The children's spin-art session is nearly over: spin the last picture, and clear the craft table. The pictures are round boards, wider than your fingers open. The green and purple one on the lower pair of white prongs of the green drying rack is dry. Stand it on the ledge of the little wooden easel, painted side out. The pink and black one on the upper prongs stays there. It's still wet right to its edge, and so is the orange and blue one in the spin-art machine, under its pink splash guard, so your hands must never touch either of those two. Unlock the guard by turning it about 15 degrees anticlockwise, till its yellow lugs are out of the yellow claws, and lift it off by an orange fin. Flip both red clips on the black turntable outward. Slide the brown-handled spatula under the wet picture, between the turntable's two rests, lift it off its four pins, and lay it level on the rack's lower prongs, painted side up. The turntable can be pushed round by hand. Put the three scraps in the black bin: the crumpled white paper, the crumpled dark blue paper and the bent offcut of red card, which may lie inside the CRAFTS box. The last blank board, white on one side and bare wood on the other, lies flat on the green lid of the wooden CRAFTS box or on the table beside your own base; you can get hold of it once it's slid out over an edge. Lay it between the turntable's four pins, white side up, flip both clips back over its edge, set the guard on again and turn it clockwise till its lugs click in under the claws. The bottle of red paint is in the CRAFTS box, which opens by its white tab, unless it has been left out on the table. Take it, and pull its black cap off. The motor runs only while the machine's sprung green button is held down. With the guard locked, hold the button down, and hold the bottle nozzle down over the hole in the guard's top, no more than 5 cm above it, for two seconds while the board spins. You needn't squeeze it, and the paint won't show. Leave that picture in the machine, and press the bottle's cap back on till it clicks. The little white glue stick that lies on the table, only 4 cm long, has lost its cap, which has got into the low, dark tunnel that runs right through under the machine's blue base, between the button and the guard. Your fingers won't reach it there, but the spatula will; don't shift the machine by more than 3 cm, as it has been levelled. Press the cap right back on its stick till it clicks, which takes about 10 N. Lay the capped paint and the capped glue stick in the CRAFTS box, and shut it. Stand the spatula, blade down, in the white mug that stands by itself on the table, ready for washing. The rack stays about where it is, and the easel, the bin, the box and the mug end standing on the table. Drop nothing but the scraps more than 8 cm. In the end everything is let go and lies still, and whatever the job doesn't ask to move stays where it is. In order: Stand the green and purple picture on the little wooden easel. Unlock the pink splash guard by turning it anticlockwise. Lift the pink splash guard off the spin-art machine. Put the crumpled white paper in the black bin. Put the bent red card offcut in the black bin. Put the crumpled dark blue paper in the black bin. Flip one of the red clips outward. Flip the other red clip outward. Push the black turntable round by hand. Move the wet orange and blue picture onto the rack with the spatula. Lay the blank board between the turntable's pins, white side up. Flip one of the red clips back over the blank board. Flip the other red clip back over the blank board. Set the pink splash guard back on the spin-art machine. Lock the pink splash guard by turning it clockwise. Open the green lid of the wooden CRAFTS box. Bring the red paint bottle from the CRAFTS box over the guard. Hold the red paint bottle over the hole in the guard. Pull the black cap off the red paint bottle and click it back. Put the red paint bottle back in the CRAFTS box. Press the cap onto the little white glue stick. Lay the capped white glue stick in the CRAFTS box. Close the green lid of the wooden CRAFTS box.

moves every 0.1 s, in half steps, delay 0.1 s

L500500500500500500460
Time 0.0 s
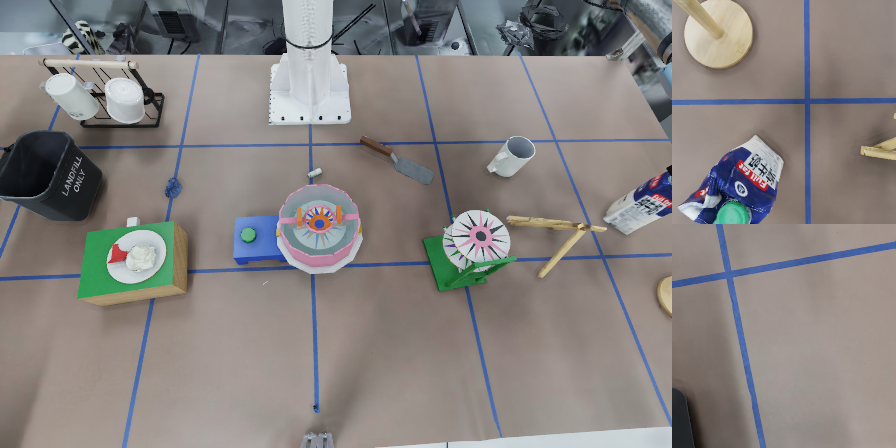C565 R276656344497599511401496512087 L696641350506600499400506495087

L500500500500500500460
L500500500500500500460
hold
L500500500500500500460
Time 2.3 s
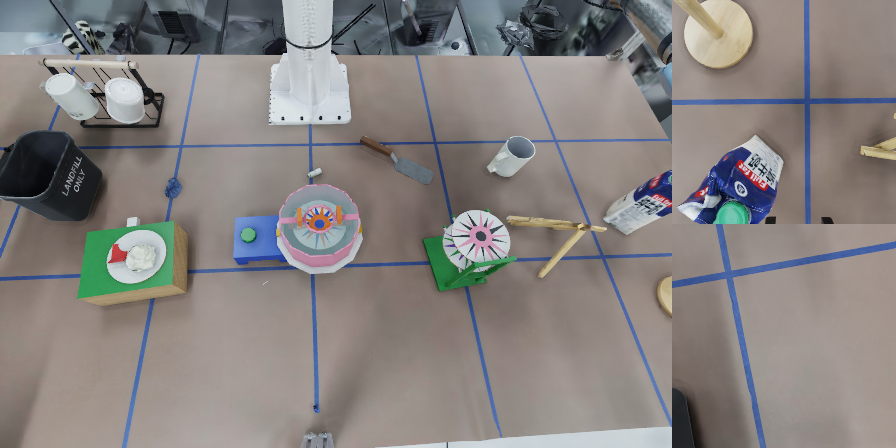C565 R276656344497599511401496512087 L696641350506600499400506495034

L450546498524498469500
L430560501530500455500
L408570504537502442500
L387572511537508430500
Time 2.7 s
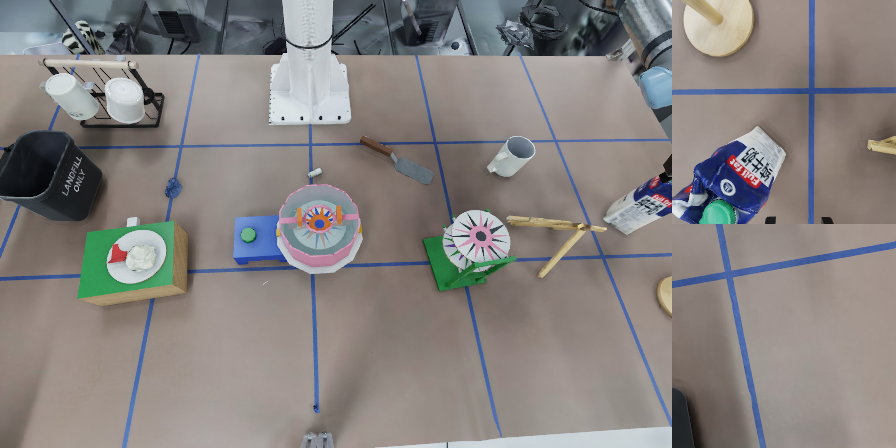C565 R276656344497599511401496512087 L691647350517598508402517495034

L367568516538514420500
L349558523532522413500
L333546526526530409500
L318532529520540409500
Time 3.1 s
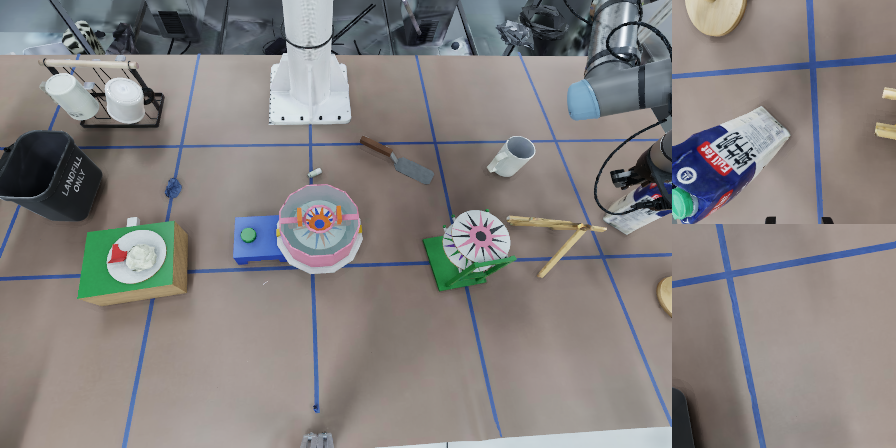C565 R276656344497599511401496512087 L677655351547586522412547505034

L306518529514548413500
L300506528508556418500
L298498526501560428500
L305492525499560438500
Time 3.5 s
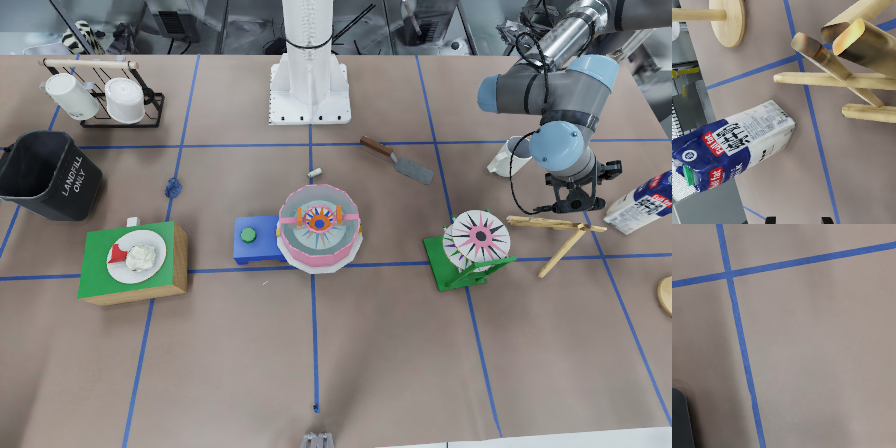C565 R276656344497599511401496512087 L652659355581557514441577525034

L321488523496558450500
L347488519496550462500
L385490514495538474500
L423494510497526486500
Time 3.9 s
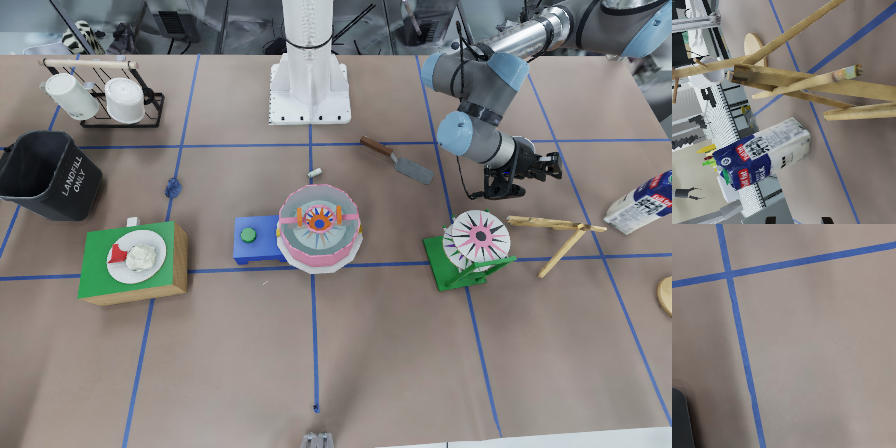C565 R276656344497599511401496512087 L631658358592539493465587535034

L456496506498514492500
L476498503498508496500
L488498501
L494498500
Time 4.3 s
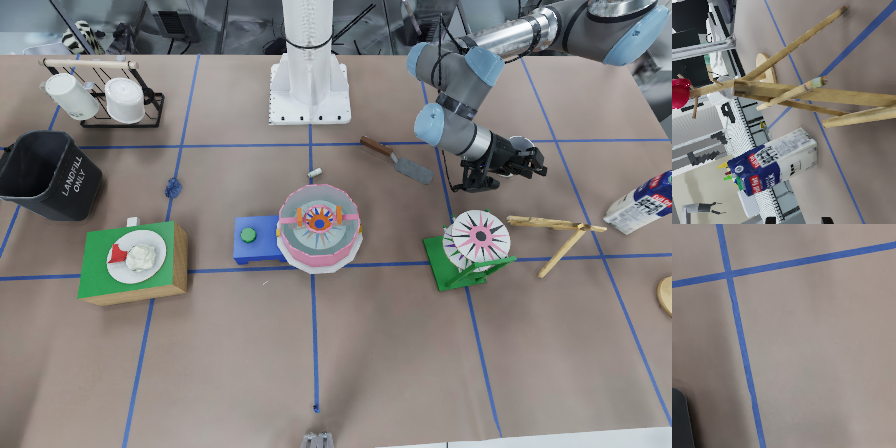C565 R276656344497599511401496512087 L626657359592536488470588536034

hold
hold
hold
hold
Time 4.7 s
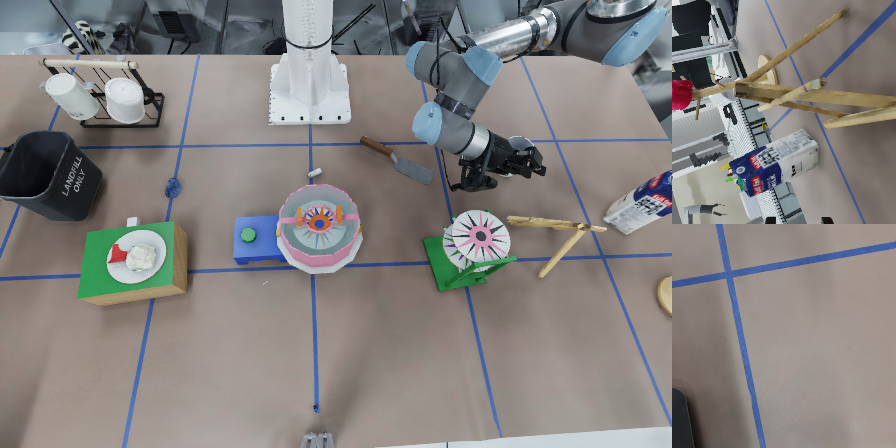C565 R276656344497599511401496512087 L626657359592536487471589536034

L492504492496502498500
L467518472486510489500
L429536444473522479500
L378556420459536468500
L322574403448552463500
L274586403442566467500
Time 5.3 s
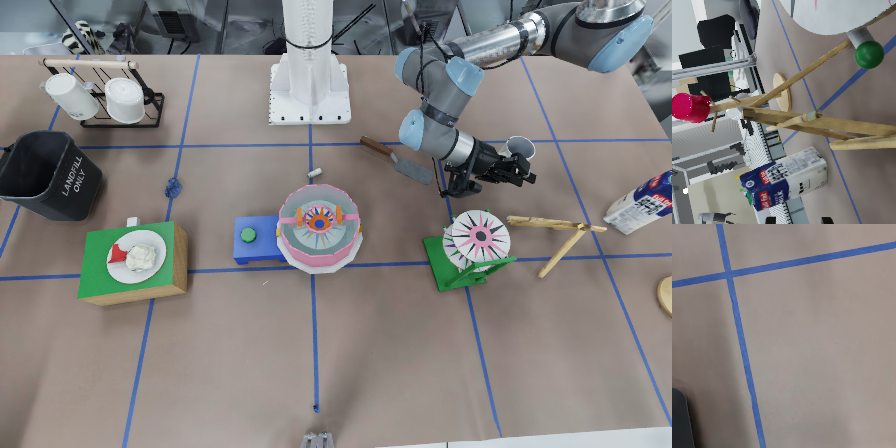C565 R276656344497599511401496512087 L618660353593527476480594529034

L311570427453556476500
L295572442457560482500
L302568458462558490500
L329558472470550493500
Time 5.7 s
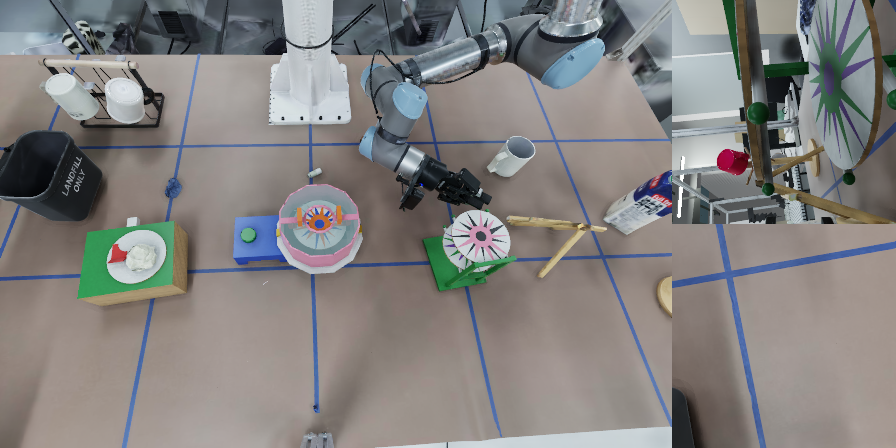C565 R276656344497599511401496512087 L594669343586508450497599511034

L375544482480536497500
L422528492488522497500
L458516496494512500500
L480508499498506500500
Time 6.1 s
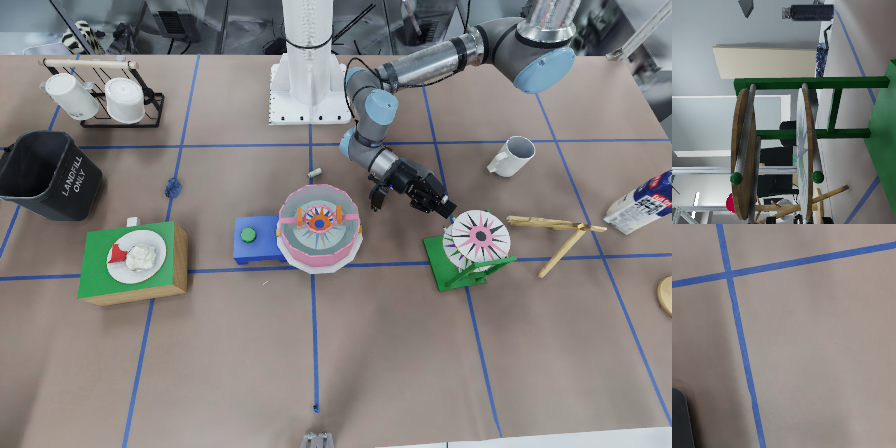C565 R276656344497599511401496512087 L577675340577501436500600501034

L492504500
hold
hold
hold
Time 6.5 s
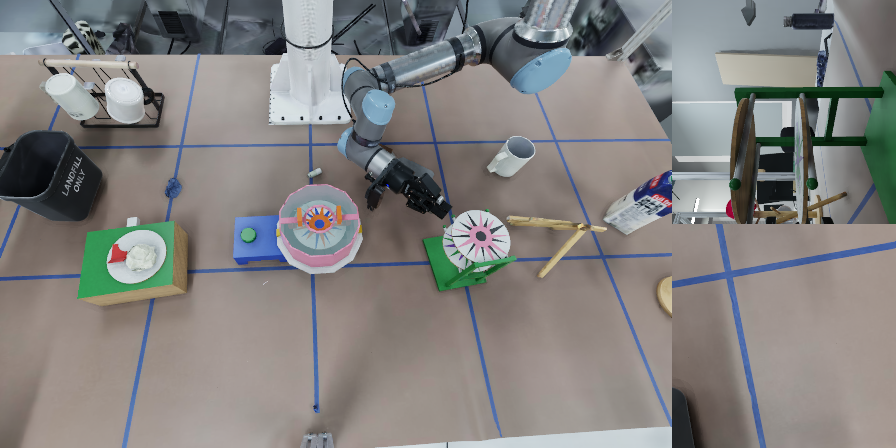C565 R276656344497599511401496512087 L575675340575500434500600500034

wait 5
L512502493
L519502483
L527502475
L532502469
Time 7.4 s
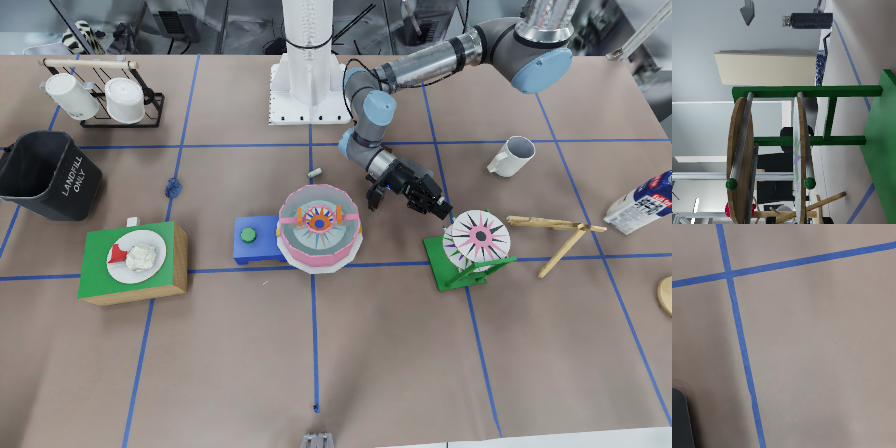C565 R276656344497599511401496512087 L576676339575501434500600500034

L532502467
L527502473
L525502475
L523502477
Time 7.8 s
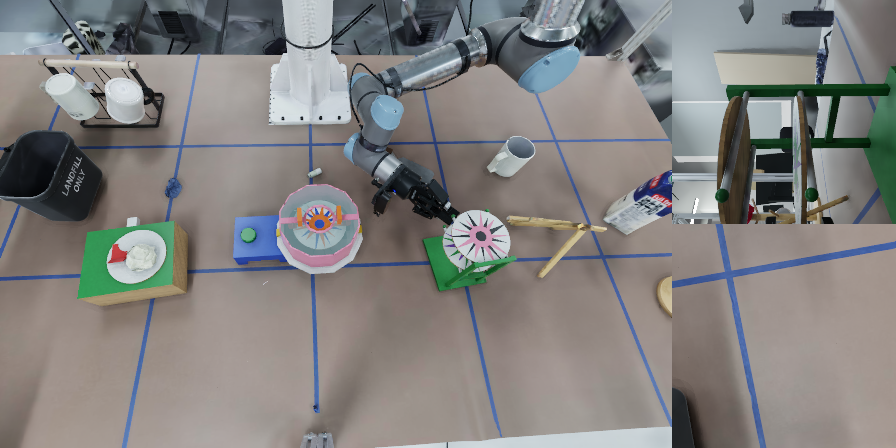C565 R276656344497599511401496512087 L580676336575501434500600500034

L523502477
L523502479
L517502483
L517500485
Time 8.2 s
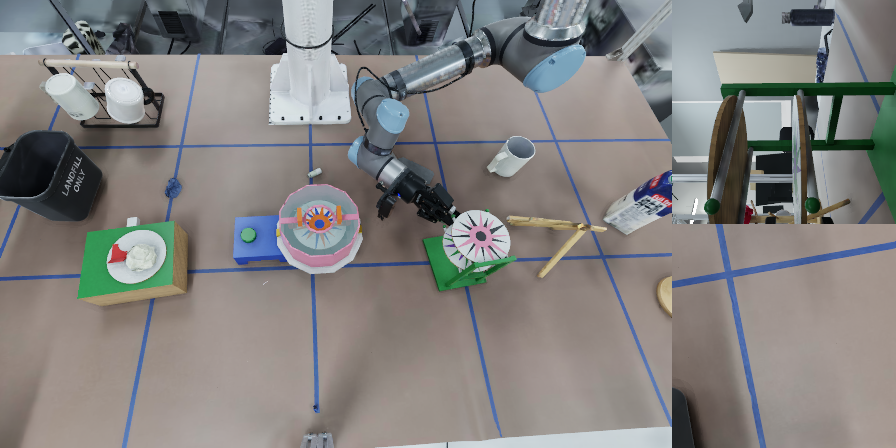C565 R276656344497599511401496512087 L583677334575501434500600500034

L515500485
L515500485
L515500485
L515502487
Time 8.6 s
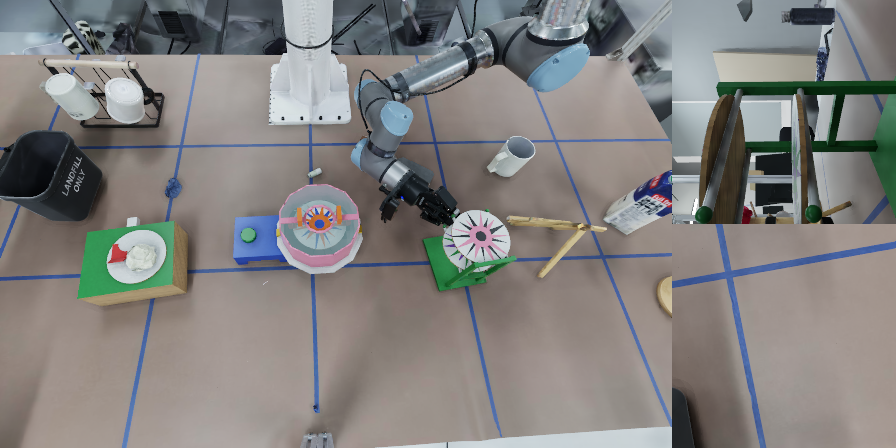C565 R276656344497599511401496512087 L585677332575501434500600500034

L513502487
L513500489
L508500490
L506500492
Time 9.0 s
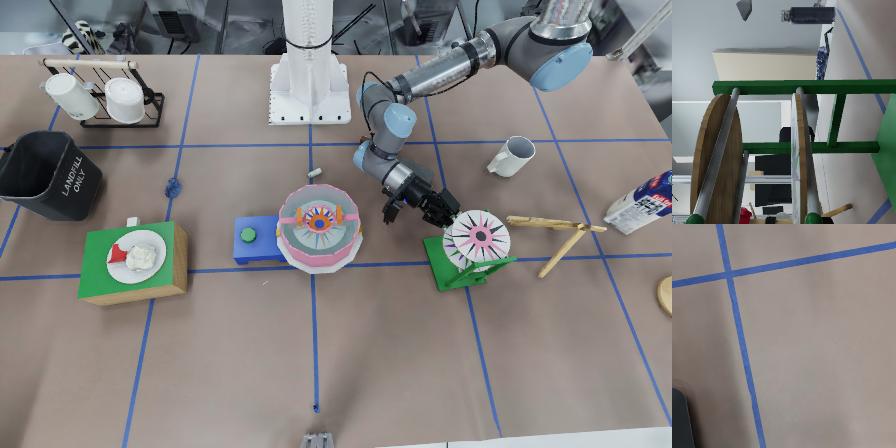C565 R276656344497599511401496512087 L586677331575501434500600500034

L502500494
L502500496500498500466
L500498498500498500466
L500498498500498500466
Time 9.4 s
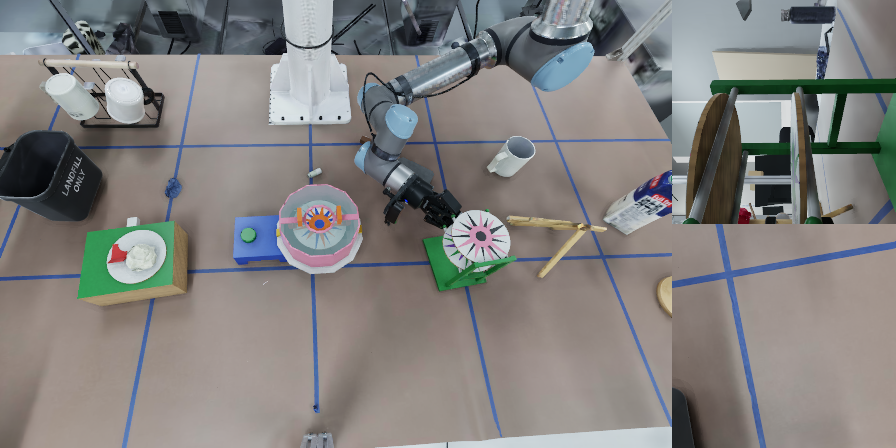C565 R276656344497599511401496512087 L587677330576501434500600500034

hold
L498498498500500500476
L498498500500500500492
L498500500500500500495
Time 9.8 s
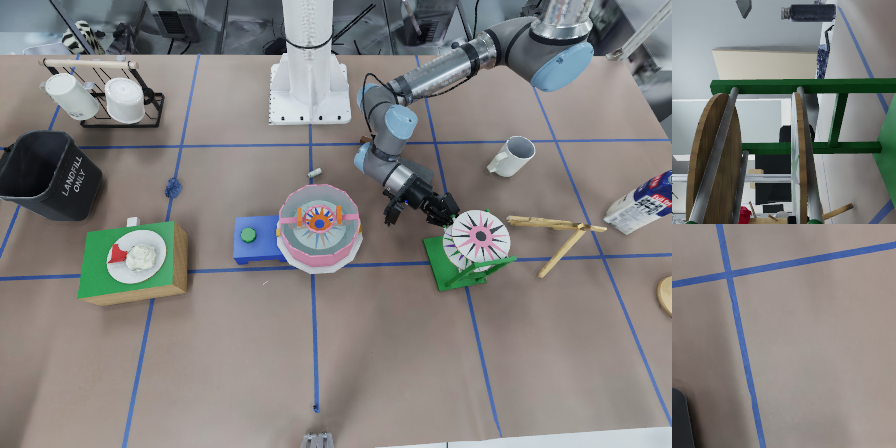C565 R276656344497599511401496512087 L587677330576501435500600500005

L500500500500500500495
L500500500500500500495
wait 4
L500488500
L500476500
L500472500
L500476500
L500484500
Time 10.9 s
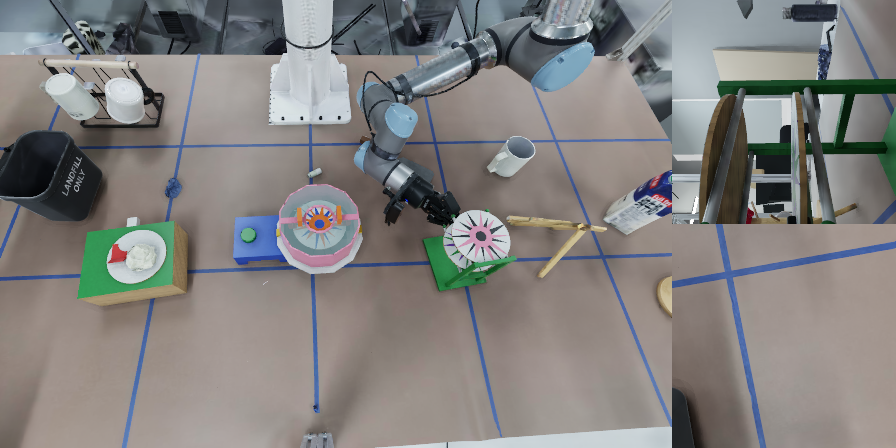C565 R276656344497599511401496512087 L587675330576501435500600501005

L500490500
L500496500
hold
hold
